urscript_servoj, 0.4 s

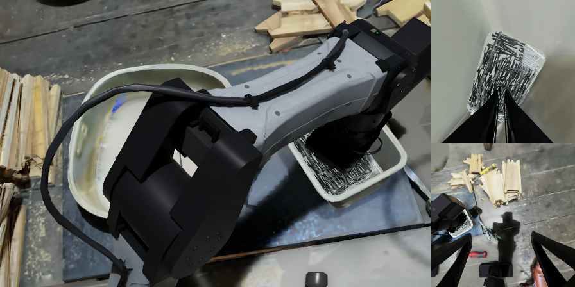R joints -13 75 95 -82 -7 -12, 272 -268 316, 48 2 -88, 2 -100 -1, 98. L joints -44 124 96 -64 -8 -98, 306 -36 40, 7 12 -99, 81 -59 -1, 13. Camera 0 0 719, 42 19 -89, 7 -98 -17
servoj([-0.2192, 1.3092, 1.6573, -1.4330, -0.1247, -0.2023]) # right
rq_move(0) # right
servoj([-0.7722, 2.1640, 1.6720, -1.1101, -0.1359, -1.7142]) # left
rq_move(222) # left

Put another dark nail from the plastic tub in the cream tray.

servoj([-0.7722, 2.1678, 1.6720, -1.1101, -0.1359, -1.7142]) # left
rq_move(230) # left
